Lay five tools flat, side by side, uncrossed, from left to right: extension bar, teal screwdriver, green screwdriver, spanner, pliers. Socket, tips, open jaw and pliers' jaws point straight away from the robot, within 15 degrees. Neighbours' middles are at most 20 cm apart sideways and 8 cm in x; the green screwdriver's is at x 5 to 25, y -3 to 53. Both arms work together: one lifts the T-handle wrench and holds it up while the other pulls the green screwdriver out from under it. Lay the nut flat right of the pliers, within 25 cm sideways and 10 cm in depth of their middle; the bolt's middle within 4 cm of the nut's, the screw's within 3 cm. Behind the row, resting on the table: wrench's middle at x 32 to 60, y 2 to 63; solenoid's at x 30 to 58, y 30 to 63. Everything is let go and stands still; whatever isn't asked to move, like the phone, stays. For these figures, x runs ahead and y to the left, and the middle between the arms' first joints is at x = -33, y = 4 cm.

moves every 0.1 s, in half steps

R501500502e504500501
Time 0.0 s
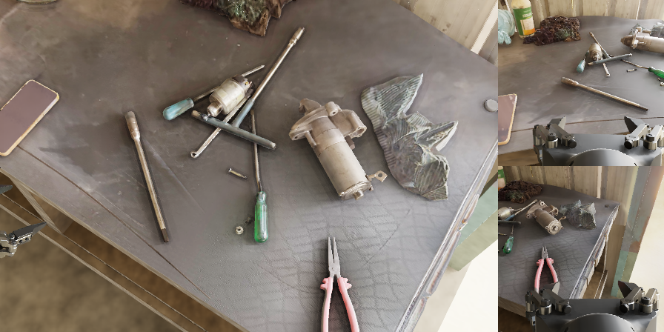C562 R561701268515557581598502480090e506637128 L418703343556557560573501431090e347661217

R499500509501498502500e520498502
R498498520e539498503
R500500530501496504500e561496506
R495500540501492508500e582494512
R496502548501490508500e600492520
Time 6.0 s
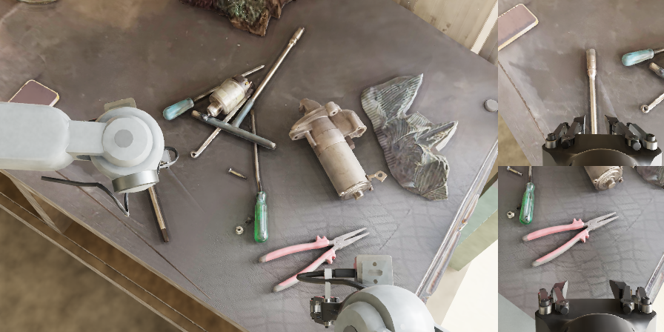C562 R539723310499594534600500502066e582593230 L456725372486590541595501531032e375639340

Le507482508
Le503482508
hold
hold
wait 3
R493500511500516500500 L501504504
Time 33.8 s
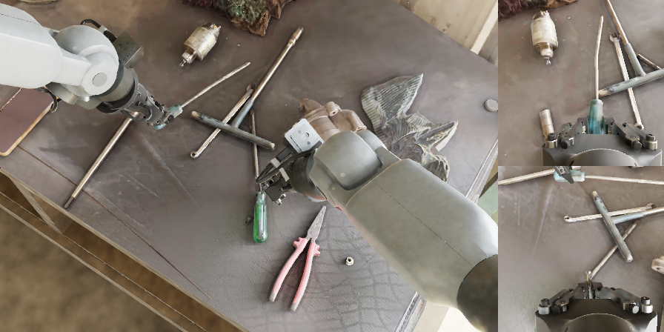C562 R510728365466587536572500570007e568613267 L465727397529590533572502431023e392592345

R548498460500528500495e533480455 L489502444498490501490e464502494
R547500458498530501494e528476459 L490500446497490499490e460506495
R549500459500528500494 L494500445497490499490
R549502458500528500494 L495498444499492498490
R550504455500530500494 L494498447499492498490
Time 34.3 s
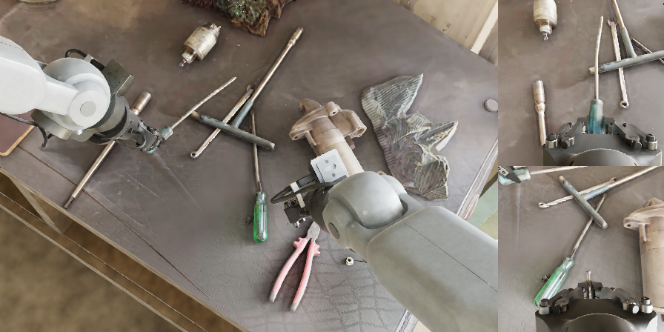C562 R522728356476587544588500548007e575610255 L461727385526590535578502438023e385592344

R547502458500530500494e520484459 L490500446497490499490
R544502457499530503495e517480464 L490500446498490501490e471510495
R549500458500528500494 L490500446500492500490e468514494
R549500459500528500495 L494500445499492498490
R547502458498530501495 L491500444497492499490
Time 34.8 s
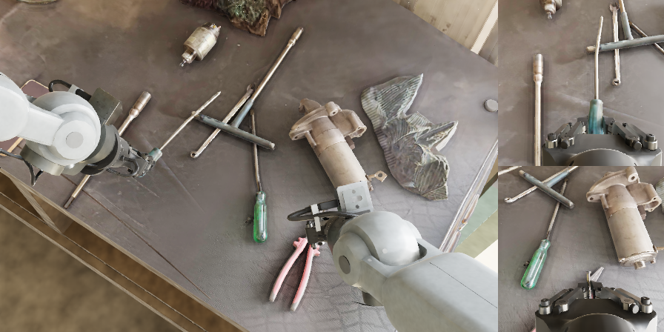C562 R534728346488587548597500524007e580609245 L457727373522590537584502446023e379594343

R548502460500530500495 L492500446499490498490
R544500461501530502494 L491498450499490498490
R543502460501530502495 L492500446498492501490
R545504459500530500495 L490504448498492501490
R543506460500528500495e510500467 L492506446499492498490e483526500
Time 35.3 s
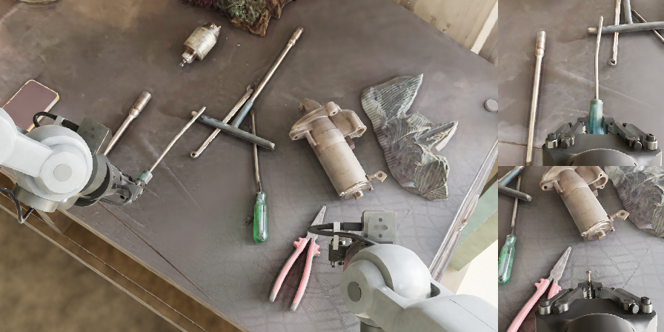C562 R546728337502586550600500497007e584610236 L454727362518590539589502454023e377595342

R525504474501516502495 L494506464e483524500
R522512478498516501495 L498514471497496499490
R524518479500520500495 L500516481500494500490
R521522476500518500494 L498520475500494500490
R511516482498510501495 L502512482
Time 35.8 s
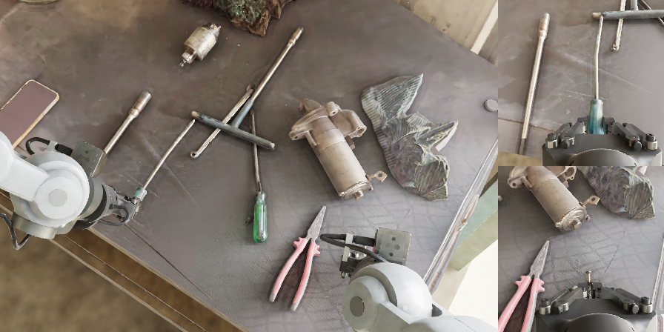C562 R552731332509586549598500482007e584612233 L452731356517590540591501459023e376599343

R505516490 L503512490
R501518497500502500494 L506512498
R503522497500504500494 L504514499
R502520495 L504512501
R503518497 L504510501
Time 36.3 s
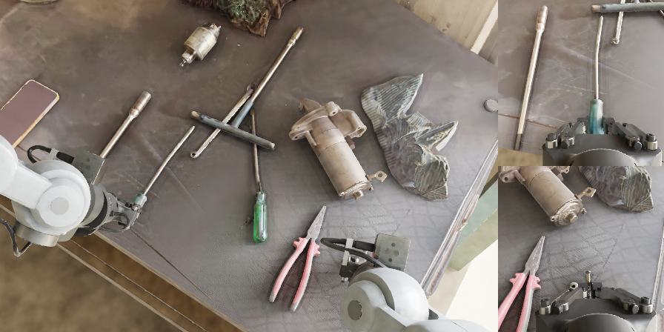C562 R552734331510587549598501480007e584614234 L452734355516590540591501459023e377602344

R503516497500502500494 L504510501
R501518497 L504510501e501516502
R501516496500502500495 L504510501500500500490e499516503
R501512496500502500514 L503506503500498500514
R501508497499502498514 L503502503500500500514
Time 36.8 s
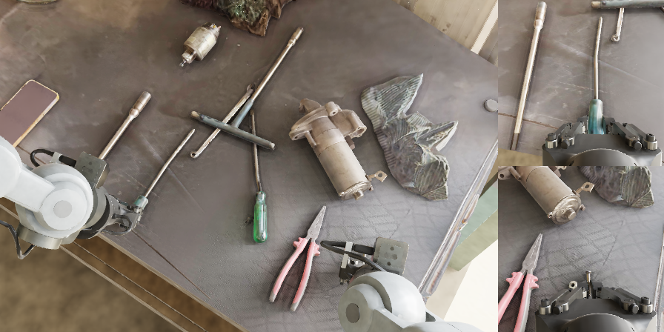C562 R552736331510586549598501478012e584615235 L452736355516590540591501460027e377604344

R501504497499500498512 L503500501500500500512
R499504498
R501504497
R503504497
R502504495
R502504495
R501504496
R501504496
R501504496
R501504496
R501504496
R501504496
R501504496
R500488487 L497476491
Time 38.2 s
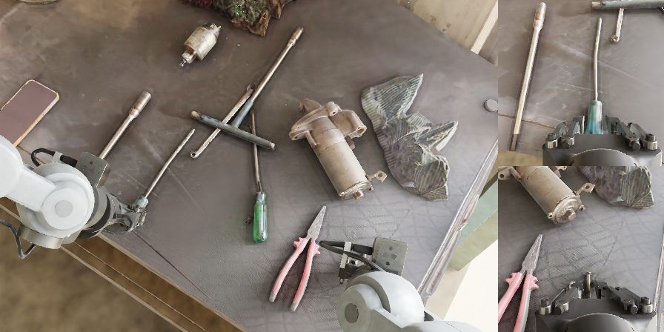C562 R552736331511586549598500478019e584615234 L452735355516590540591502460035e377603344

R497474480 L492452482
R491452475 L504442488499502498491
R488438479501498502500 L515446501501502497491
R479442488501496502522 L529466524504502499493e495496498
R474450498500496500522 L538486536e508508506
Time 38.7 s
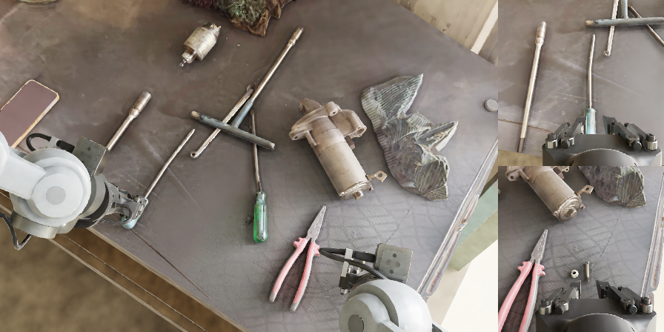C562 R550727324510588547598500479031e585610228 L456725355517590540591502458027e374599342

R462466513500494500516 L537498544
R458474525503494501505 L538498548501502497500
R455484528501494502500 L539500546
R456490530 L537500546504502499500
R458492532500494500500 L539500546
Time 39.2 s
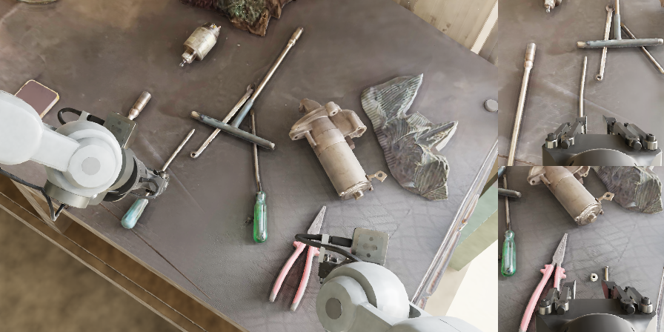C562 R541724328508588546598500483042e584609235 L465725366518589541590501457026e381600345

R457494530500494500500 L537500544e520518508
R457494530 L539500546501500497500e518522509
R456494530500494500500 L538500548503502497500
R456494530500494500500 L539500546
R458494532500494500500 L537500546
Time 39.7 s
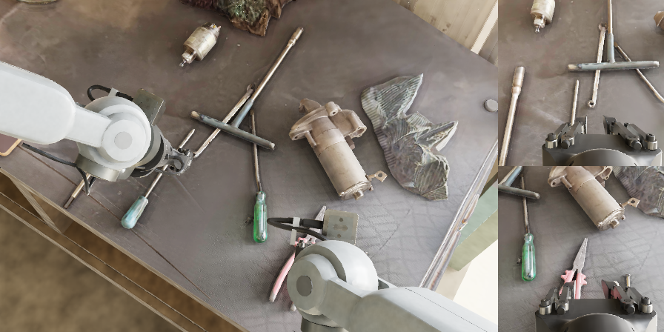C562 R532724333506589545599500486042e581609245 L475725377520589542589501455026e387603347

R457494530 L539500546502502499500
R457494530501494502500 L538500548e523520507
R456494530501494502500 L537500546504502499500e521524505
R457494530500494500500 L538500548
R455494528 L539500546
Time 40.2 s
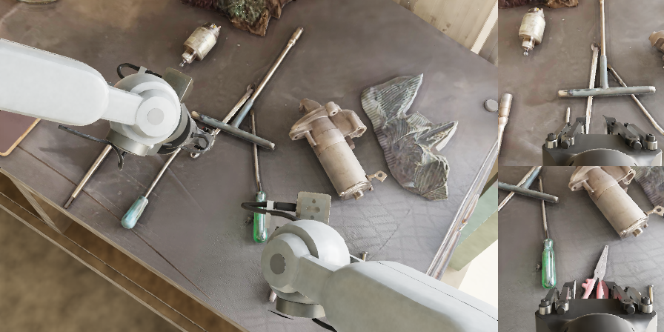C562 R524725338505590544599500490042e577610253 L484725387521588543588502453026e395607348

R455494528500494500500 L537498546501500497500
R455494528 L535500547503502497500
R456494530499496503500 L535502547
R457494528499496503500 L534500543e527524503
R464492525 L530498538e520524502
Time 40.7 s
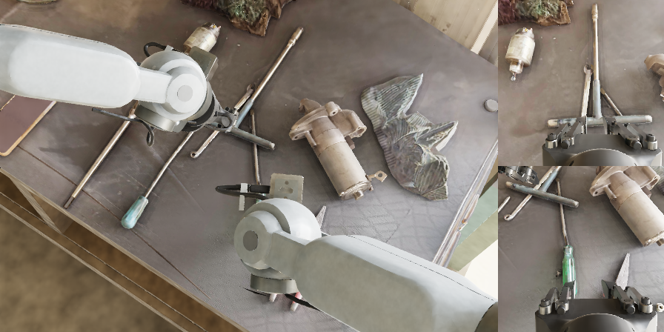C562 R515725344503591542600500493042e572611261 L493725397523587544588501452026e402610349

R469494519500496500500 L522500533502500499500
R479494514 L513500519
R481494513 L510498516
R483494512503498501500 L511500513
R481494513 L513498514
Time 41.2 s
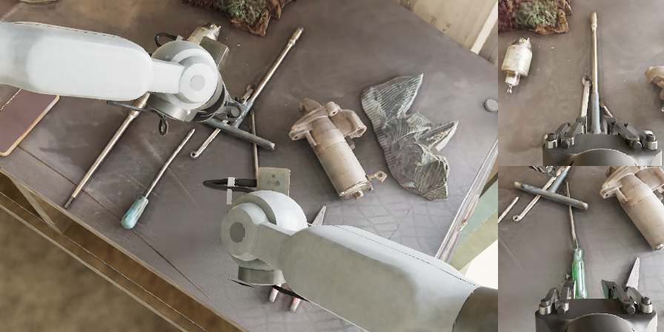C562 R511725346502591542600500494042e569611265 L497725402523587544588501452026e406612349

R485494512 L510500511502502499500
R485492512501498502500 L510500511
R485492512 L508500510
R486492513 L508500510
R485492512 L508500510
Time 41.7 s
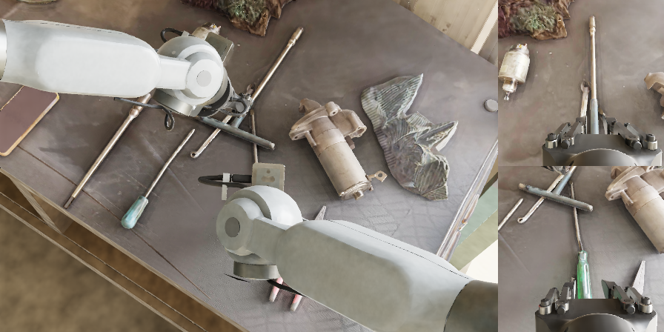C562 R509725347502591542600500495042e568611266 L499725404523586545587502451026e408613349

R490494508 L506500504
R492494507
R494494506
R494494506
R494494506
R494494506
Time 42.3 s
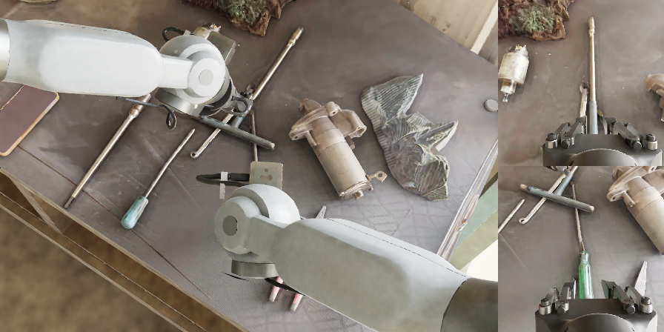C562 R509725348501591542600501495042e568612267 L499725405523586545587502451026e409613349

R495494504
R497496503
hold
hold
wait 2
R501512508 L503514509
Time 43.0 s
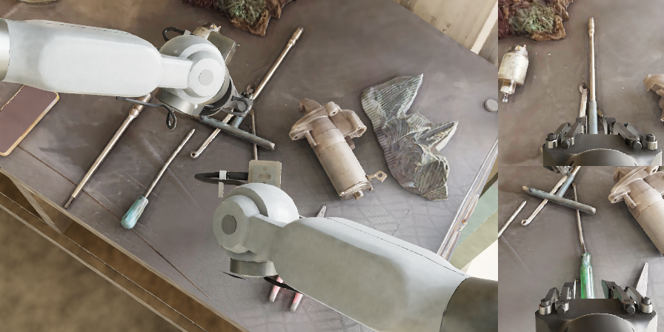C562 R508724348501591542600501495042e568612267 L500726405524586545587501451026e409613349

R500526519 L506528517
R501540521 L507538519
R501544516 L507538519
R500542513 L504534518
R501536510 L503528516
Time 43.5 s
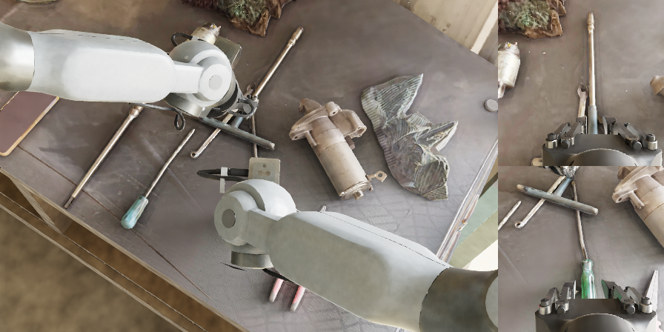C562 R508732353501590543600501495042e565616271 L502733409524586545587501451026e414619349

R500528506 L502520512
R501522504 L501516510
R503512501499498498460 L500510506500500500473
R502508499499498498460 L499506503500500500473
R501506497497498499470 L498502501500500500483
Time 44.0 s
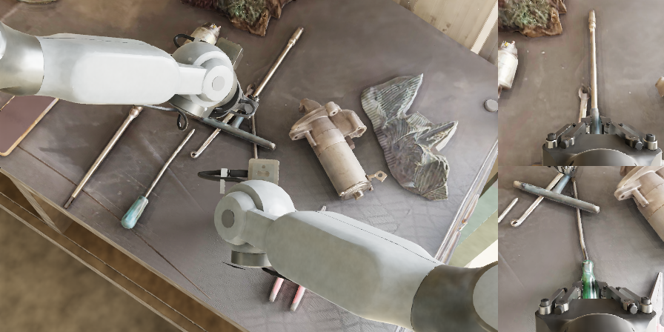C562 R508735355501590543600500496020e564618272 L502736411524586545587501451014e416621349

R501504497498498501481 L498502501500500500487
R501504497500500500481 L500502500500500500487
R501504497500500500481 L500502500500500500487
R501504497 L498486501
R501504497 L498472501
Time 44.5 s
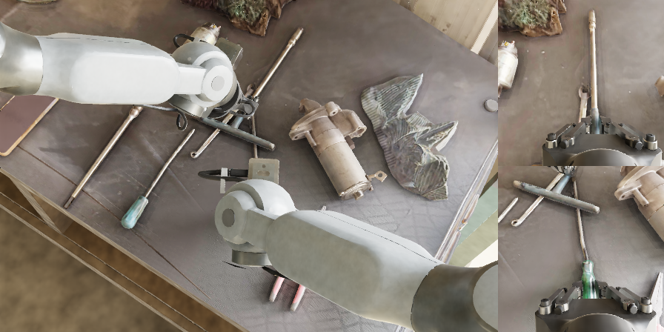C562 R508735355501591542600501496020e564618272 L502735410524586544587501451014e415620349

R501504497 L500452500
R501504497 L503444503
R501504497 L508446504
R501504497 L505462502
R501504497 L505468502e487490500
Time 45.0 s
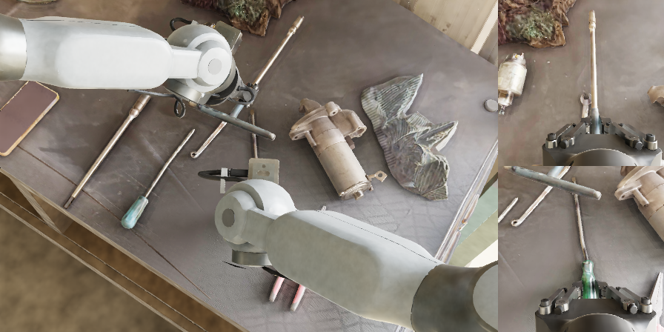C562 R508735355501591542600501496020e564618272 L502726410524587544587501451014e413615349

R501504497 L503470501
R501504497 L505470502
R501504497 L505474502
R501504497 L505476502
R501504497 L503478503
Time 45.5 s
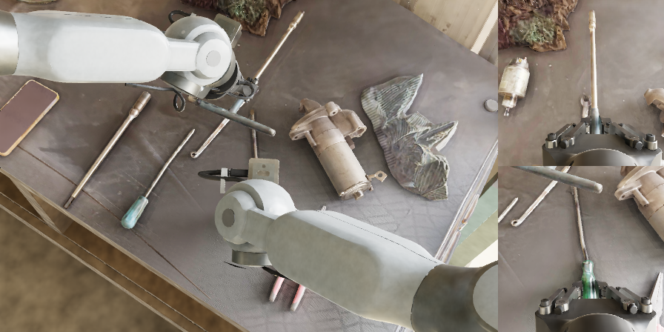C562 R508735355501591542600501496020e564618272 L502722410524587544587501451014e411613349

R501504497 L503478503
R501504497 L503478503
R501504497 L505480502
R501504497 L504486505
R501504497 L503490503e504486499
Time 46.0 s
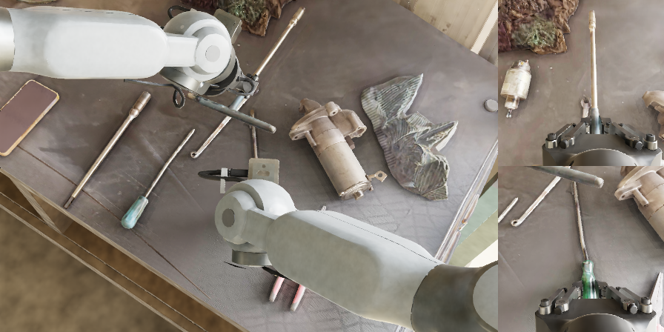C562 R508735355501591542600501496020e564618272 L502720410524587544587501451014e410612349

R501504497 L503490503e504488499
R501504497 L504490505
R501504497 L505492502
R501504497 L503494501
R501504497 L501496502
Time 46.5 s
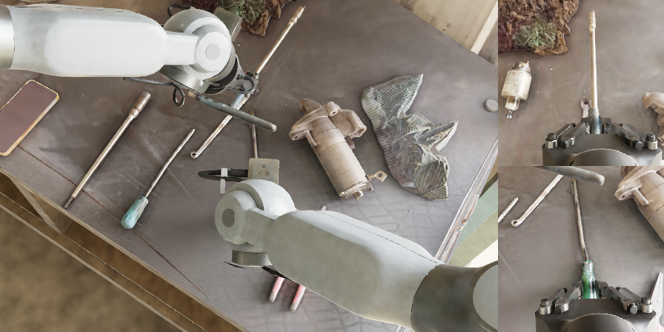C562 R508735355501591542600501496020e564618272 L502719410524586544587501451014e411611349

R501504497
R501504497
R501504497
R501504497
R501504497
R501504497
R500488487
R500472477
R499464460
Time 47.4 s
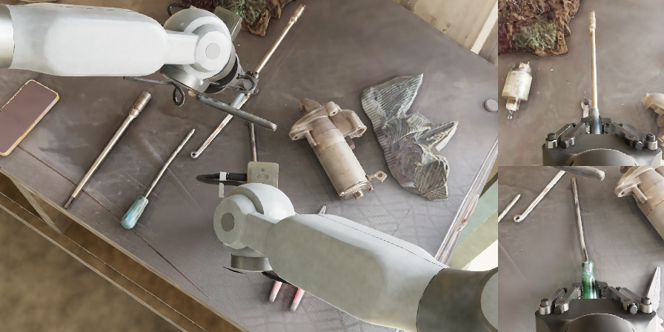C562 R508732351501591542600500496020e565616270 L502719411524586545587501451014e411610349

R501464453
R498474446
R499482441
R500488439 Le508488499
R498490439 Le510486499
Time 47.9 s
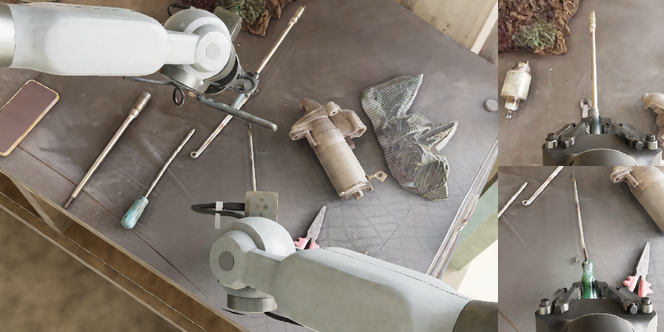C562 R507728337501591542600501496020e570614265 L502719410524586544587501451014e411610349

R486490448500504500490
R470490456500508500490
R452492483500518500490
R438496509501526502490
R447496518501518502490 L484502508500496500490
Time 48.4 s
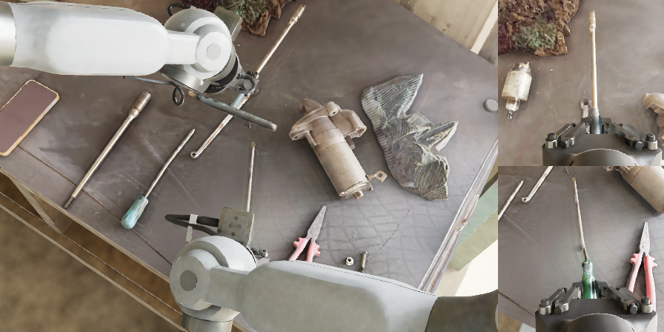C562 R500727332508591541598500481020e566617269 L502719411524586545587501451014e411609349

R467498514501508502490 L468500518500494500490
R484498510500506500490 L452500525500492500490
R486498509500508500490 L446500527500490500490
R484496510500508500490 L446500527500490500490
R484496510500506500490 L446500527500490500490
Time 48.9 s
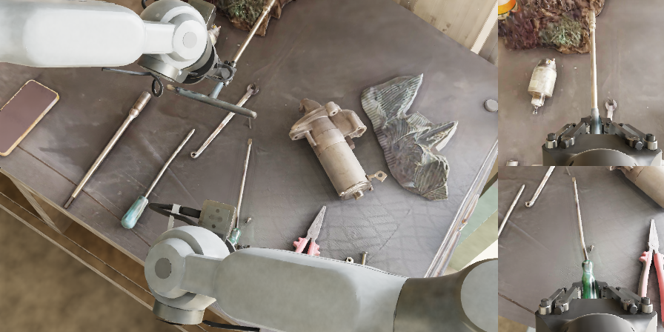C562 R495727334511591541597500475020e561619274 L490719417521586546591501458014e405608349

R484496510501506502490 L446500527500490500490
R486498509501508502490 L446500527500490500490
R488498508500508500490 L446500527500492500490
R486498509500508500490 L446500527500490500490
R484500510500508500490 L445500530501490502490
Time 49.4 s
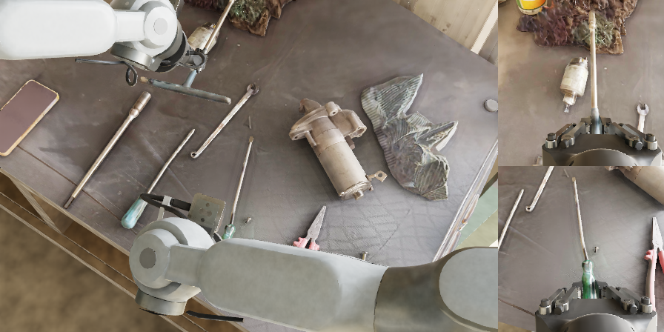C562 R493727336513591540595500468020e558621277 L477719423517586548594501466014e398608349

R484500510500508500490 L445500530500490500490
R484500510500506500490 L441500531500490500490e465512497
R486500509503506501490 L441500531500490500490e467512497
R488502508503508501490 L447500529500490500490
R487504506500508500490 L449500529500490500490
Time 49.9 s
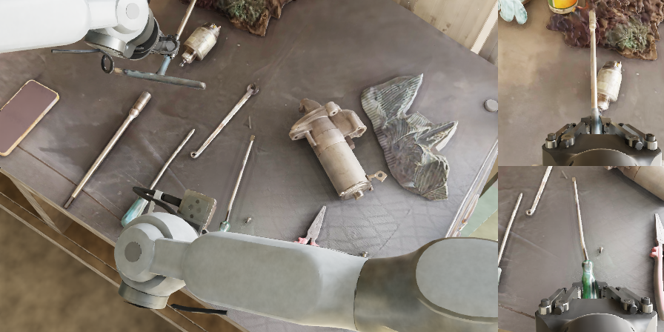C562 R490728337516591540593501462020e554623280 L464719431513586549596501474014e391610348

R486504507500508500490 L447500529500490500490
R486506507500508500490 L444502528500490500490
R489508506500506500490 L444502528500490500490
R491508505500506500490 L443504526500490500490
R493508505500508500490 L444508528500490500490
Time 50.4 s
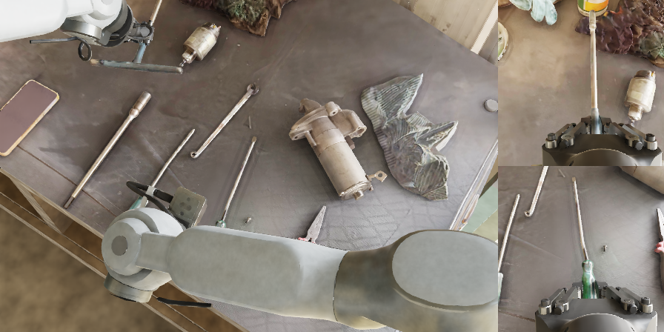C562 R488730339518590538590500457020e550626283 L450719438509586550598501482014e387611347

R492510503500508500490 L444512528500490500490
R494512502 L451528523500490500490
R496512501 L458540519498488501490
R499510503 L474550509498490501490
R500510500 L489544506500492500490
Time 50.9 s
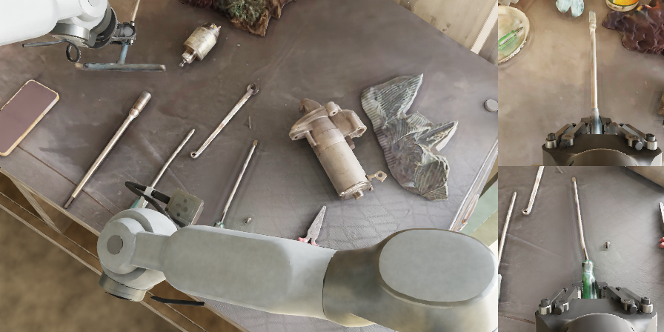C562 R487733339519591538589500454020e548628284 L441727443504586551600501490014e387615348

R500508500 L499538503
R502504499 L501522502
R501502502 L501516504500498500490
R501502502 L503516503
R501504502 L504518499
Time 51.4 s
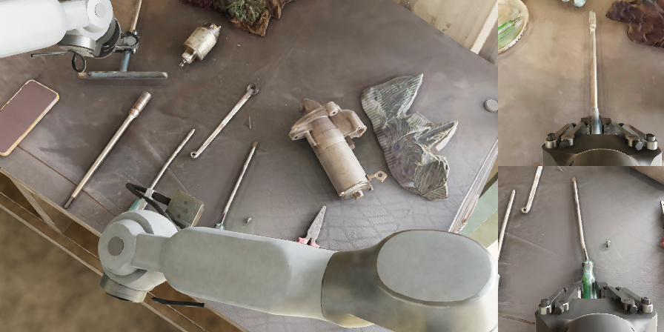C562 R487734339519591538589500454020e548629284 L440733443503586550600501492014e390619348

L502514499
R500502500 L503512501502498499490
L504512501
R502502499 L504514499
R502504499 L503512501
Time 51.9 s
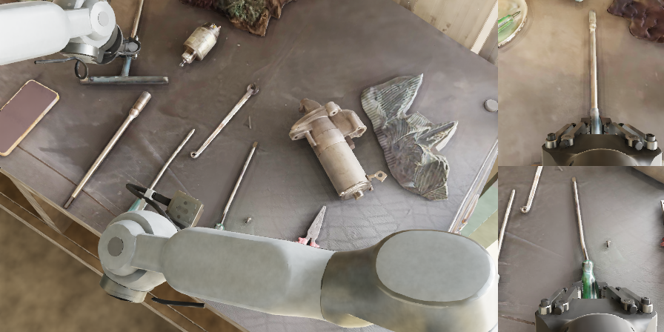C562 R487735339519591538589500454020e548629284 L440736443503586551600501493014e391621348

R500504500500502500514 L503506501500498500514
R500504500500502500514 L503502501500498500514
R500504500500500500512 L502502499500500500512
L501504497
L501504496
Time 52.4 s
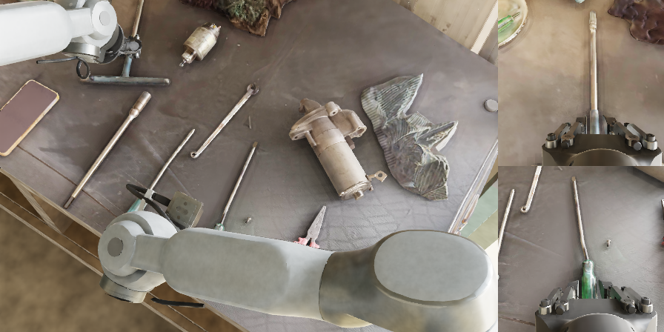C562 R487735339519590538589500454033e547629284 L441736443502586551600501494026e391621348

L501504496
L501504496
L499504498
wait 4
R499492498 L499478485
R498486494 L499454473
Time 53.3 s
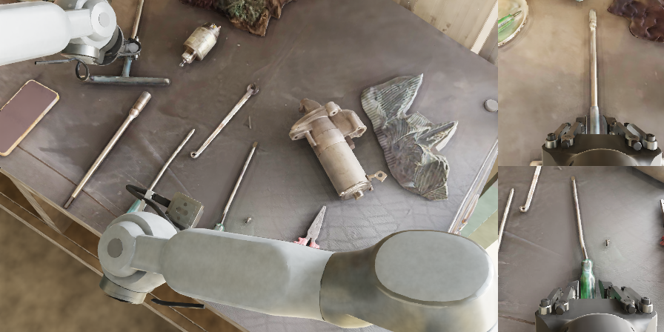C562 R487735339520590538589500454033e548629284 L440734441502586551600502494026e390620348

R495476493 L508442463496506499500
R493472492 L518444455494514500500
R493468492 L529462456494516502500
R493466492 L537478460494514502500
R499466496499498503500 L546494461492514503500
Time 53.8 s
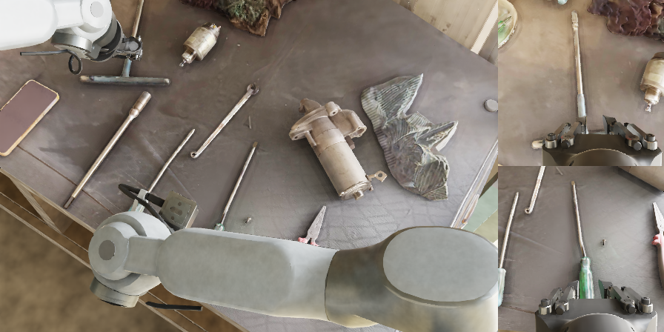C562 R486728336519591537589500455033e549626284 L446725431506589546599502483026e384612347

R503468501497494503500 L550498466494516502500
R513476508499494503491 L550500466494516502500e514502504
R517482511499496503491 L548500466494514502500
R519492512499496503494 L550498468494514502500
R519494517499496503500 L551500465494514502500
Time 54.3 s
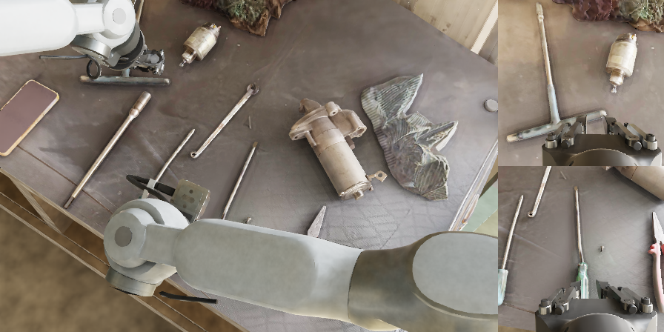C562 R488724337516592536591500459025e553622281 L456725424509591541596503472026e388611348

R520498516 L551498465494514502500
R521498518498498501500 L552496467494516502500
R519498519498496501500 L552496467494516500500
R522498520498496501500 L551496470494514502500
R523500517499496503500 L551496470494514502500e537486504
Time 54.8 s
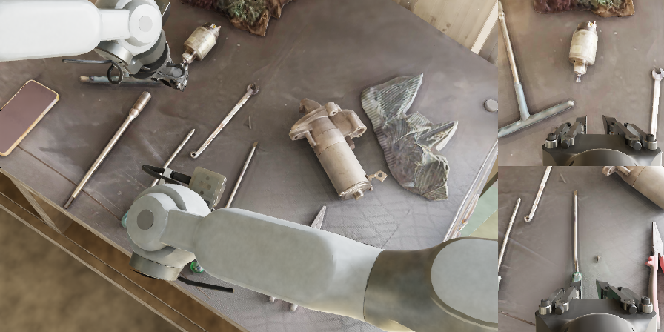C562 R493725341513593535593500464025e556621279 L470726414512594533591503458026e395610349

R523500517 L553496469494514502500
R525500517498498501500 L543498472494514502500
R522500516498496501500e514510487 L544500470494514502500
R517500511e511516488 L526500484498508501500
R512502509498500501500 L526498484498506501500e532480500
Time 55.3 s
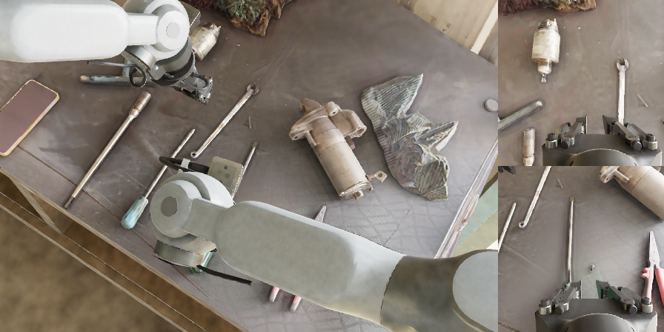C562 R498725343512593534594500467025e560622276 L480726407514595527586502449026e403609349

R510502509 L526500483496508501500e537476498
R510500511499498503500 L530496483499510503500
R507500508 L513498494
R507498508 L511498494498502501500
R505498509 L512498492498504501500e527480497
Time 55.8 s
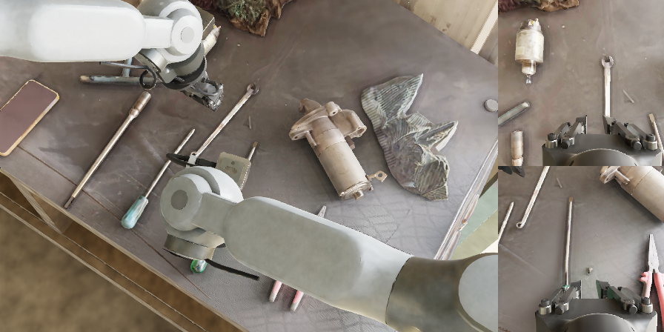C562 R500725345511594533595500469025e560622275 L485726403515596524583501445026e409606349

R505498509500498500500e504512494 L516498492e532476495
R507498508e506512494 L509498497501504502500
R504500505 L509498495
R504500505 L509498497498504501500
R504500505 L511498494
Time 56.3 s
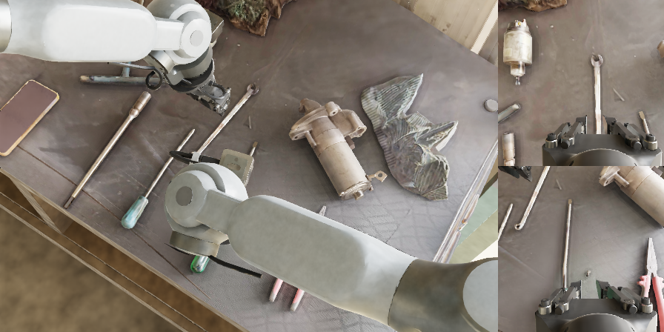C562 R501725346511594533595500470025e561623274 L488726401515596523581501442026e413603348

R505500507 L509498497e524484496
R502500506 L506500498e521484495
R499500504
hold
hold
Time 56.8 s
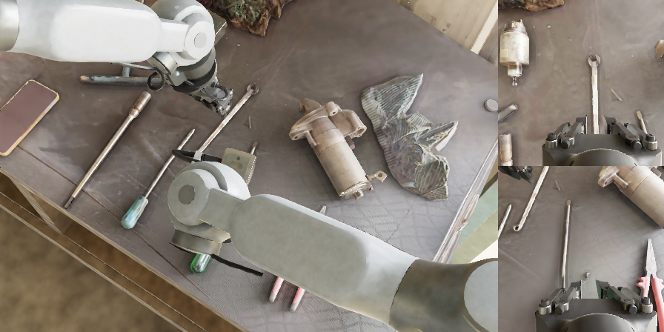C562 R501725346510594533595500470025e561624274 L489726400515596522581501442026e416602348

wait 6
R502518506499498503500 L505518502
R506538513 L511538507
R512548511 L510550505
R509548507 L508546506
R504538505 L505536509
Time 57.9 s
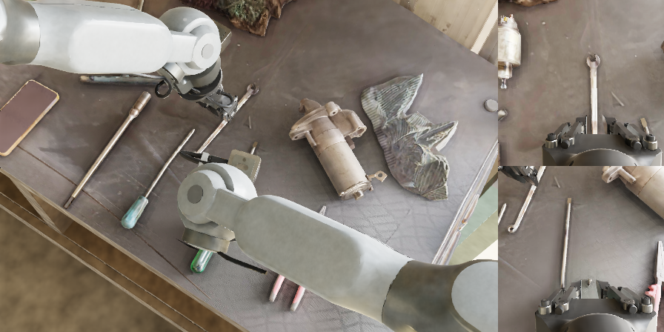C562 R502733350509594533595502470025e560627275 L491734402515596522581501442026e420607348

R503532503 L505530507
R503520501 L501518504
R502512499 L501510502
R502506499 L500506500
R501506497e501514496 L499506498
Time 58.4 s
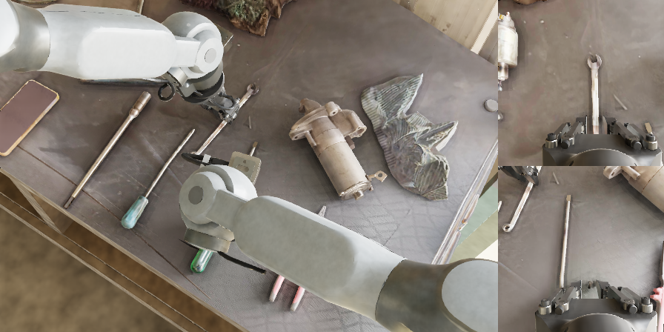C562 R502736351509594533596501470025e559629275 L491737403515596523581501442026e422610348

R503506497497500499476e501516496 L499506496499500503473
R502506495498500501476 L499506496499500503473
R502506495498500501485 L501506496500500500483
R502502495500500500495 L499504498500500500492
R502502495499500498495 L499504496500500500492e508496497
